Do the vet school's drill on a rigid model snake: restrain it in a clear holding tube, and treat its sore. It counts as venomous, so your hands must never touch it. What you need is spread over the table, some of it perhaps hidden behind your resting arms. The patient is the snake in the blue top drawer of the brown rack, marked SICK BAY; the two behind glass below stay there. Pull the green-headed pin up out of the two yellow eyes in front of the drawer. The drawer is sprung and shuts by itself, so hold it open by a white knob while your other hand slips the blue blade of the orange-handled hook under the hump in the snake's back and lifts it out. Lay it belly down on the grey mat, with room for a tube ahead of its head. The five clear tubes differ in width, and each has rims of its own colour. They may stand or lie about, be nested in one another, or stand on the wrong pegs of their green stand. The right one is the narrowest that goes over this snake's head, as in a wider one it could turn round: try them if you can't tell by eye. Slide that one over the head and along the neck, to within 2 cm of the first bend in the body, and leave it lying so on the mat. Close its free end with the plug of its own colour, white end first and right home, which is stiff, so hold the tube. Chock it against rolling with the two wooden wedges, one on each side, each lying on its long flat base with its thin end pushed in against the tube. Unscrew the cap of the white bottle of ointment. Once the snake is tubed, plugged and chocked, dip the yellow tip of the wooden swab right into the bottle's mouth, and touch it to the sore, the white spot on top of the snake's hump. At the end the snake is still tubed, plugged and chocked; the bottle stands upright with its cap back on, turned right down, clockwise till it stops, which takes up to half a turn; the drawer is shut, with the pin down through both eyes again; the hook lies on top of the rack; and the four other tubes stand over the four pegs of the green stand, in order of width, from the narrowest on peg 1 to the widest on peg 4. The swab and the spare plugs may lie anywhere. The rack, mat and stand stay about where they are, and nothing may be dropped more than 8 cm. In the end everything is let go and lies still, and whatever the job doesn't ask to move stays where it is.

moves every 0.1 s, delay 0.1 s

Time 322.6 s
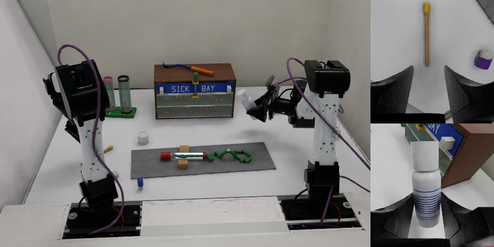C533 R560679554411504545543476587042 L422686506533588533575497434051

L501495504
L500498502
hold
hold
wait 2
L501509503500500500489
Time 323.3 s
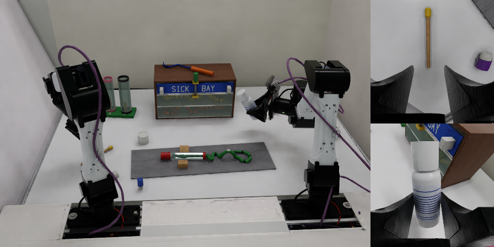C533 R560679554411504545543476587042 L422685507533587536574499433051

L502518506500501500489
L504526507499501500487
L505531508498501499494
L506532508
L505531508
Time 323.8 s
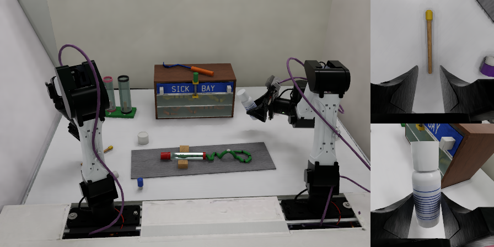C533 R560679554411504545543476587042 L423690508533587537573501432035

L504528507
L504525507
L504523506
L504521504498497499500
L503519503498497499500
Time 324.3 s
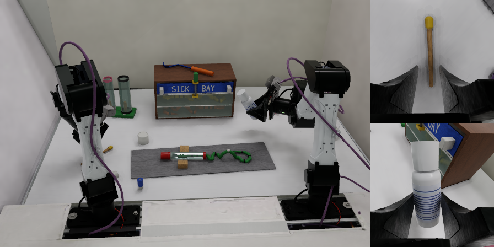C533 R560679554411504545543476587042 L424698511534587537572501431035

L503517502497497499500
L502514501497498499500
L502511499497498499500
L502509497496498499500
L502509496496498499500
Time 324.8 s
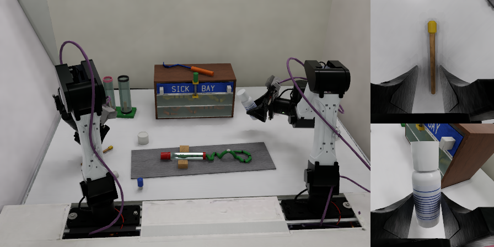C533 R560679554411504545543476587042 L424701513534586538572502431035

L502509496496498499500
L502509496496498499500
L502508496496498499500
L502506497497499500500
L500502498
L499501499
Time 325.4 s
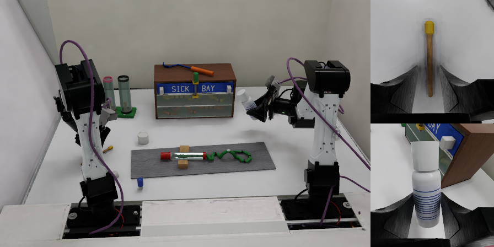C533 R560680553411504545543476587042 L425703512534587536573499432035

L499501498
L499501498
L499501498499500501465
L499501498499500501465
L499501498499500501479
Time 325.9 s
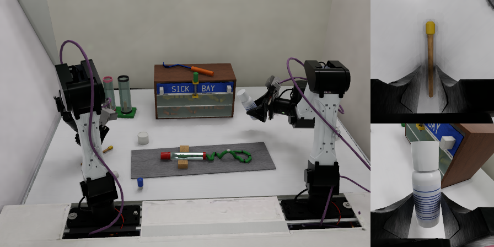C533 R560680553411504545543476587042 L425703512534587537574500432014

L499501498499500501494
L499501498499500501494
L499501498499500501494
L499501498
L499501498
L499501498
L499501498
L499501498
L499501498
L499501498
L499501498
R484499491500496500490 L499494498
R469500482500491500490 L499486498
R449499469500485500490 L499480498
R434496461501480500490 L498473499
